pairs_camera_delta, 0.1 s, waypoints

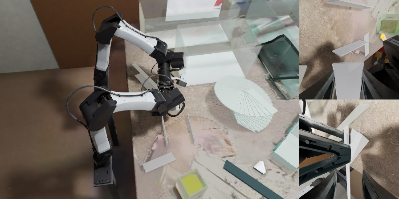R 30 9 1174, -10 -15 98, 6 99 15, 41. L 77 -7 1185, 6 98 17, 10 16 -98, 42. Camera 1082, 0 -58 -81

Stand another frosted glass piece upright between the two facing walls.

R: position x=+1 y=+0 z=-1 rotation rx=+0.0 ry=+0.6 rz=-0.2 grip=-1 | L: position x=+1 y=+0 z=+2 rotation rx=+0.8 ry=+0.3 rz=+0.3 grip=-11
